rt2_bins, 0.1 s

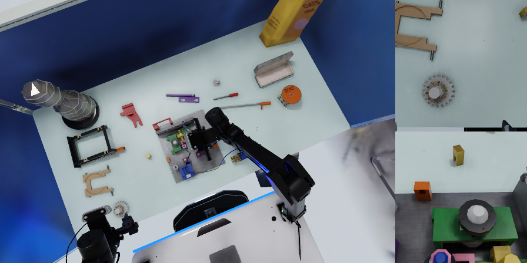R 380 -25 44, 5 86 -52, 100 -6 0, 13. L 230 272 194, 47 -1 -88, -2 -100 0, 79. Camera 284 -35 968, 14 -6 -99, -37 -93 0

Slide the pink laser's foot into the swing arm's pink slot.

0 128 128 128 128 128 128 255 128 128 128 128 128 128 26
